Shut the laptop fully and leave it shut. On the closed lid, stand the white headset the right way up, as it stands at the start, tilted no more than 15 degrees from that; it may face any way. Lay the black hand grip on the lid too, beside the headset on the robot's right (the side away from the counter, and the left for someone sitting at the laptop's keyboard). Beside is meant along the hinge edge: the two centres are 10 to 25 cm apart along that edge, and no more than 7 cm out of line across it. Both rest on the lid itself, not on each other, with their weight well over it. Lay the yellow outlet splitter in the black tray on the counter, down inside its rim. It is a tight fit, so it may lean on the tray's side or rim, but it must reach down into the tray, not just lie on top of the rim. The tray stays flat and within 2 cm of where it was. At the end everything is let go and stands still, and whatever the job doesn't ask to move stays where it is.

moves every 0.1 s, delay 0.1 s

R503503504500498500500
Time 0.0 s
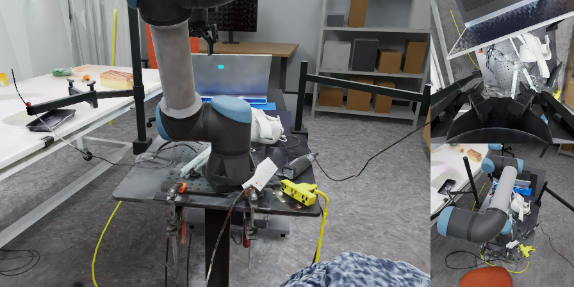C523 R483554580500600502593501462085

R506505509500496500500
R509508512499494500500
R508508512499494500500
R508509512499494500500
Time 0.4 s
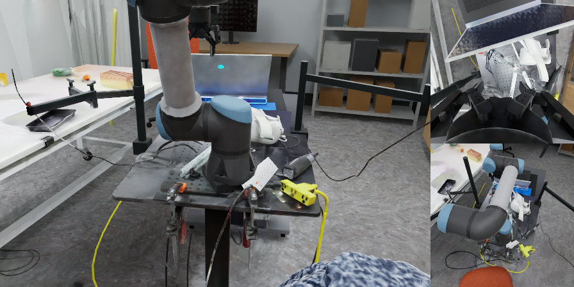C523 R485556584500600502595501468085

R508508512499494500500
R509509512499494500500
R507507509499495500500
R507507510499495500500
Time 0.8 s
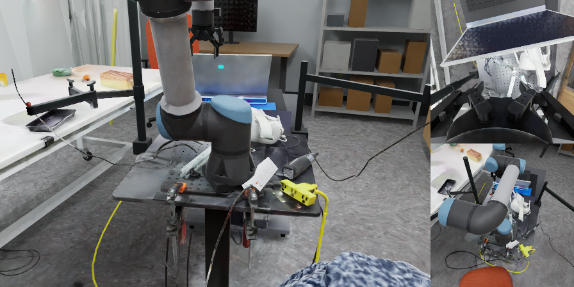C523 R488558588500600502597501475085

R507507510499495500500
R509507513499494500500
R509507513500494500500
R509507513499494500500
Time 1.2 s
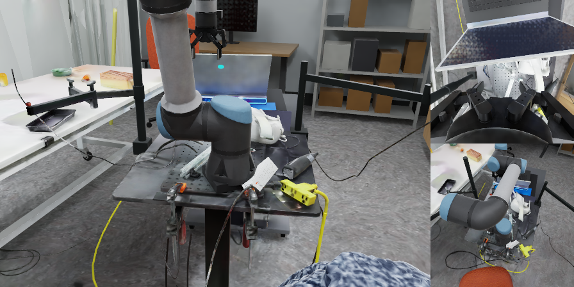C523 R491560592500600501598500482085

R508507513499494500500
R508507513499494500500
R507507511500495500500
R506503511
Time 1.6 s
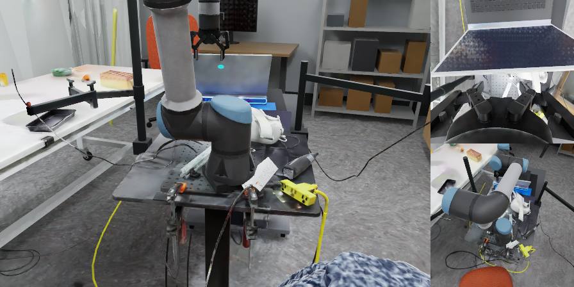C523 R494562597500600501599500489085

R504499513
R503496515499499500500
R503496515
R503496515499498500500
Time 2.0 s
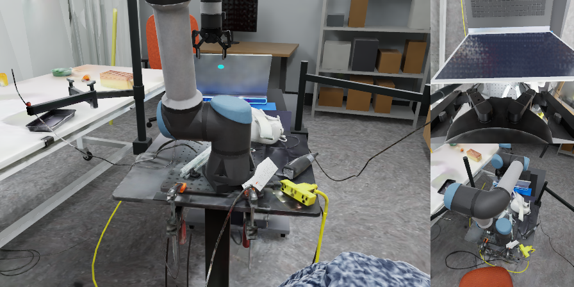C523 R495561602500600500600500491085

R503497515
R504497516
R504497515499499500500
R503496515
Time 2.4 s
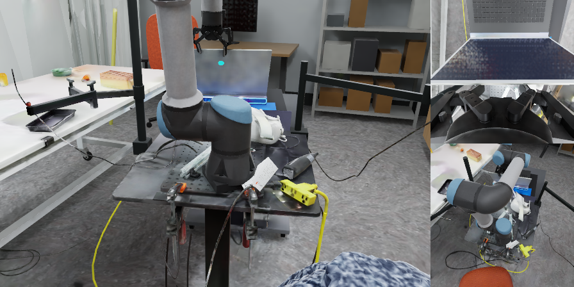C523 R496559607500600500600500492085

R503495515
R502494515
R502495515
R502495515
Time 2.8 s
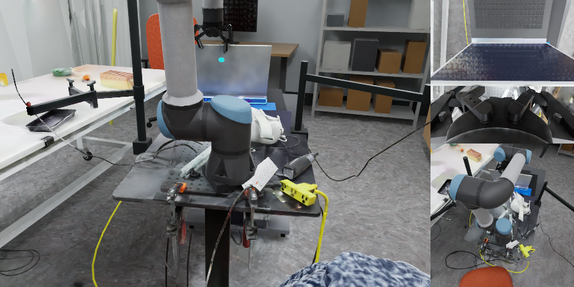C523 R496557613500600500600500493085

R502495515
R502495515
R502495515
R501497510
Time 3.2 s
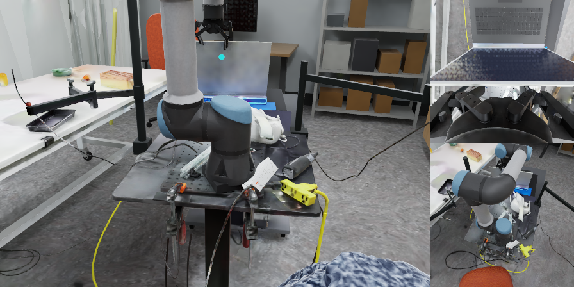C523 R497554618500600500600500493085

R501498510
R501499512
R501498516
R501498516
